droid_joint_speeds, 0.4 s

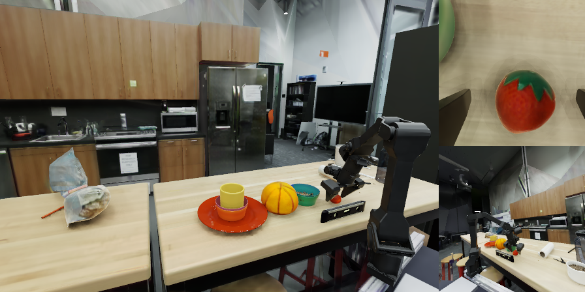R joints -48 92 57 -40 -12 -34, 240 -219 25, 32 -5 -95, -22 -98 -2, 85. Camera -121 651 444, 78 -58 -24, -60 -80 0

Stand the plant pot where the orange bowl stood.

[0.00, -0.08, 0.17, -0.25, 0.00, -0.01, 0.00]
